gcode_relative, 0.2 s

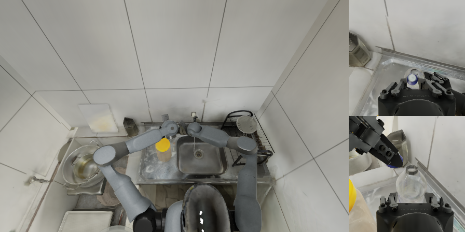R 636 173 142, 36 74 -57, 90 -43 1, 62. L 600 171 249, 59 17 -79, 28 -96 0, 26. Camera -55 77 1184, 63 2 -77, 0 -100 -2

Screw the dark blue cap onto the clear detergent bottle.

T1 G91 G1 X0.7 Y-0.1 Z0.0 A0.1 B0.1 C0.1 S46.1
T2 G91 G1 X0.0 Y0.0 Z0.0 A0.0 B0.0 C0.0 S14.6
